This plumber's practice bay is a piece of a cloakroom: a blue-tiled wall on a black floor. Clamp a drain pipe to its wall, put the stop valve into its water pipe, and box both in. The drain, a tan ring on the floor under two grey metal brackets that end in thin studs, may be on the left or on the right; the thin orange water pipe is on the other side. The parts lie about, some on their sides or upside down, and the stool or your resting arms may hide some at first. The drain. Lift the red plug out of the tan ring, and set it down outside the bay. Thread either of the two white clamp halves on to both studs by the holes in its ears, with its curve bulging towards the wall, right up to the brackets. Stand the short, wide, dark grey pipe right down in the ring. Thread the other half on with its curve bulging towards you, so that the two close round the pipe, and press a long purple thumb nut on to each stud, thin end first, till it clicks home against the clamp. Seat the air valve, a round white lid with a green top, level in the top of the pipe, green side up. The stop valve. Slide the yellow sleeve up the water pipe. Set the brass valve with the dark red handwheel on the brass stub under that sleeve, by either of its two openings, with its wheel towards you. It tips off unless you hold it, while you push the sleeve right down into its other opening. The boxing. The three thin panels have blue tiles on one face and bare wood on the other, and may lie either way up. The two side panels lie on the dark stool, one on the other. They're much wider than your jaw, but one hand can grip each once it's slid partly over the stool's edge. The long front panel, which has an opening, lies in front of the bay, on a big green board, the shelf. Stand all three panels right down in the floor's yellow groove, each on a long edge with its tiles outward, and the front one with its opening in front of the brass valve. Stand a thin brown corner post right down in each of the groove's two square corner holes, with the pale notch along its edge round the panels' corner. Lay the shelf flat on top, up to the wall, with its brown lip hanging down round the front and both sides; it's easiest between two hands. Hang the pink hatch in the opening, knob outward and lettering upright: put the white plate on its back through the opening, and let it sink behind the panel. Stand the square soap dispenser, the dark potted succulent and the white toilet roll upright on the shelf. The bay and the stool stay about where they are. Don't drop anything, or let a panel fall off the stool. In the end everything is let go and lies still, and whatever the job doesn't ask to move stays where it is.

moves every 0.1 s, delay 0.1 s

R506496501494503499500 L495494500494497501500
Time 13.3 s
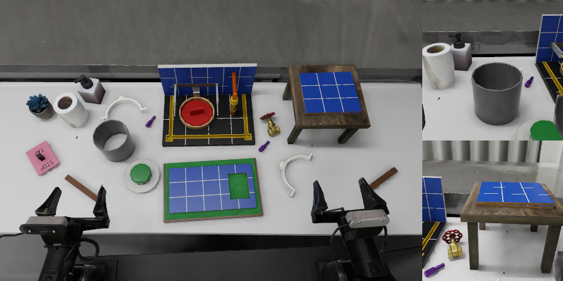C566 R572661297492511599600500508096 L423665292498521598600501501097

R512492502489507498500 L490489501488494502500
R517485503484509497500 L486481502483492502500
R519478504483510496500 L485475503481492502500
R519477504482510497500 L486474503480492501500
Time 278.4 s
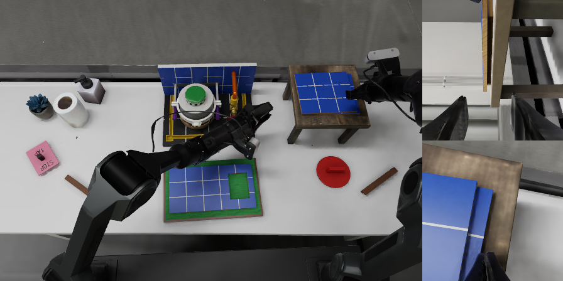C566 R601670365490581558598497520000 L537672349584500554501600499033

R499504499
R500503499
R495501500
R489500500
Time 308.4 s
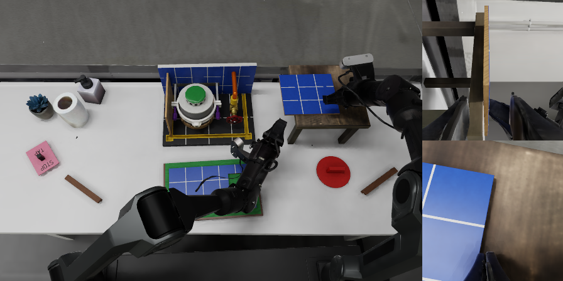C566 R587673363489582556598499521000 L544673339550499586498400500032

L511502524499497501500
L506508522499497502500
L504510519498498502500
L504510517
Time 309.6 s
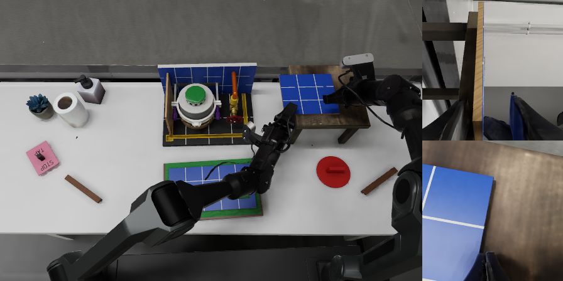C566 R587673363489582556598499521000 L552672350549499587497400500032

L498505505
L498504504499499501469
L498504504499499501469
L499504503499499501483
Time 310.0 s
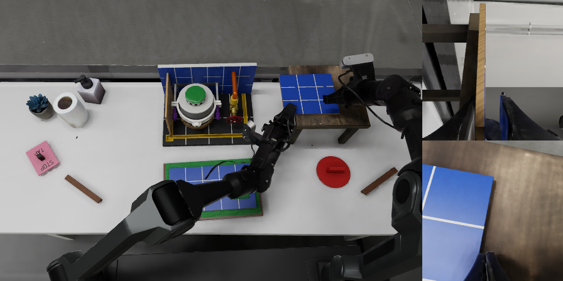C566 R587673363489582556598499521000 L552672351549499587498400500017

L499502503499500501495
L499500502500500500495
L499500502500500500495
hold
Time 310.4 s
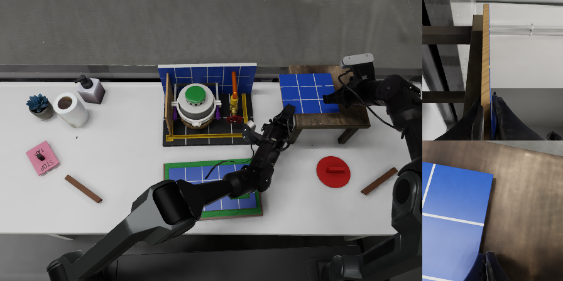C566 R587673363489582556598499521000 L552673352548500588499400501006

hold
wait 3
L499492497
L499483493
L493471494497503501495
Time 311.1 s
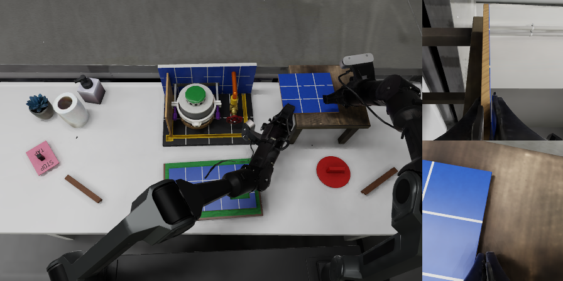C566 R587673363489582556598499521000 L551673352548501588499400501006

L487460497494506502495
L489465499496505501495
L487465508496507503495
L487467514494510506495
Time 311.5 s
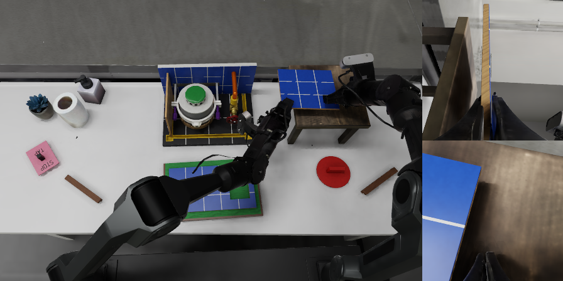C566 R587673363489582556598499521000 L548664352553507585501400508006

L489473513493510506495
L484472510491511507495
L481471505489512508495
L479473495487514508495
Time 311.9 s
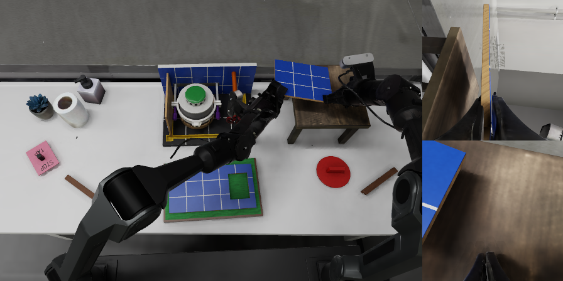C566 R587673363489582557598499521000 L543658356560519578509402517006

R500502500 L477473489486514507495
R508490499 L477474481485513507495
R516477499 L478477475484513506495
R503471495498497499500 L482481471486513506495
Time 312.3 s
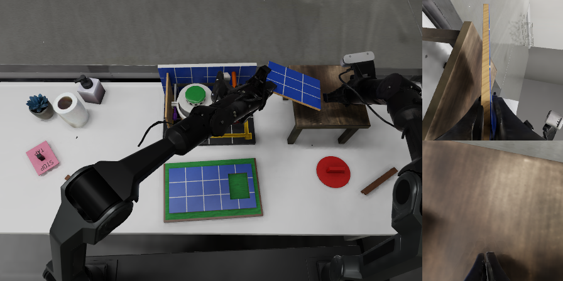C566 R587670364489581557598499521000 L534651353568541561527409531006

R485471491496494497500 L487484470487512505495
R474476489496493497500 L491486471488511504495
R465481487495492497500 L491487470489511504495
R462485485495491496500 L489488469489511504495
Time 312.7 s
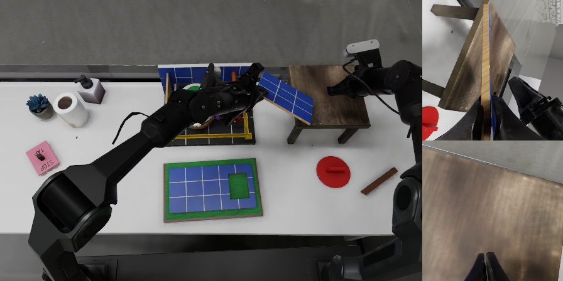C566 R584661363488582555596496527000 L528645344571553546540416537006

R460487484495491495500 L488489467488511505495
R461487482496492494532 L488493469488510505495
R463486480497493493532 L488499471487509504495
R465486480497493493522 L489503473486508504495
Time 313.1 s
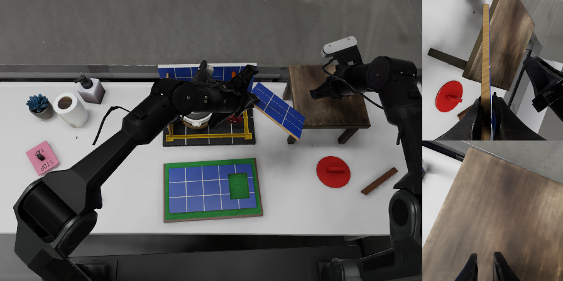C566 R570655358488585552592491537018 L521641336570563533551423539006

R467486478498493492500 L495511480486506502495
R469485477498493491500 L500518486486504501495
R471484477499494491500 L504522490486503499495
R473485475500495490500 L507525492486502498495
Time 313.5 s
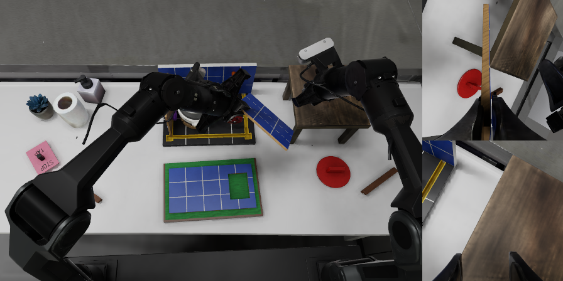C566 R558649351490586551587484546031 L516642332567570525557430543006

R475485474501496490500 L509528493485502498495
R477486473501496489500 L510530493485502498495
R479496470502497488500 L510528492485502498495
R480505469503497487500 L510524491486501497495
